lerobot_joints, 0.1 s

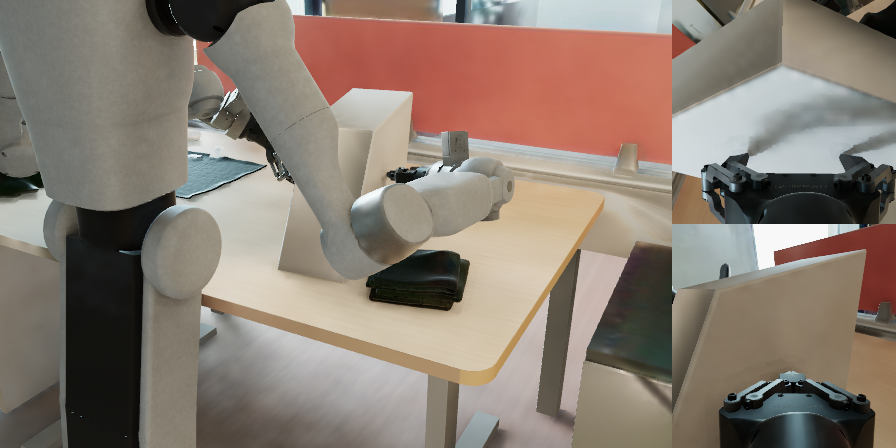R joints -68 52 30 85 29 -5 -61, 493 -215 149, 52 83 -21, 83 -55 -10, 0. L joints 53 -61 7 -111 25 25 43, 476 -64 144, 50 -67 -55, -80 -10 -59, 102. Camera -725 -808 594, 80 47 -38, 50 -86 -1
{"right_j1.pos": -68.0, "right_j2.pos": 52.0, "right_j3.pos": 29.6, "right_j4.pos": 84.9, "right_j5.pos": 29.1, "right_j6.pos": -4.6, "right_j7.pos": -61.3, "right_grip.pos": 0, "left_j1.pos": 53.3, "left_j2.pos": -61.1, "left_j3.pos": 6.7, "left_j4.pos": -111.1, "left_j5.pos": 24.8, "left_j6.pos": 25.2, "left_j7.pos": 43.1, "left_grip.pos": 100}

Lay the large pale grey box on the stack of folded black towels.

{"right_j1.pos": -70.7, "right_j2.pos": 52.1, "right_j3.pos": 31.4, "right_j4.pos": 91.4, "right_j5.pos": 31.4, "right_j6.pos": -7.0, "right_j7.pos": -61.2, "right_grip.pos": 0, "left_j1.pos": 50.1, "left_j2.pos": -60.7, "left_j3.pos": 5.8, "left_j4.pos": -113.3, "left_j5.pos": 22.2, "left_j6.pos": 23.5, "left_j7.pos": 47.3, "left_grip.pos": 100}
